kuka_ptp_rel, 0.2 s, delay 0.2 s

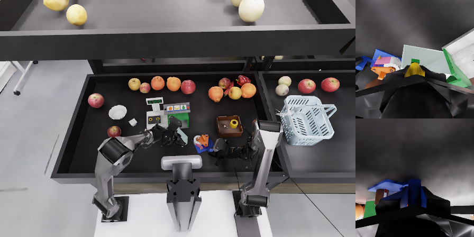R joints -9 129 -31 -70 -50 -2, 288 -181 31, 36 67 -65, -88 48 2, 21. L joints -40 115 -65 -4 19 3, 340 6 122, 35 -31 -88, 64 77 -2, 17. Camera -160 -4 1084, 54 0 -84, -3 -100 -2

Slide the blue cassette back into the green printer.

R: GRIP(0.0)
L: PTP_REL {A1 2.75, A2 -1.55, A3 2.36, A4 -4.49, A5 -0.03, A6 6.93}
L: GRIP(13.6)
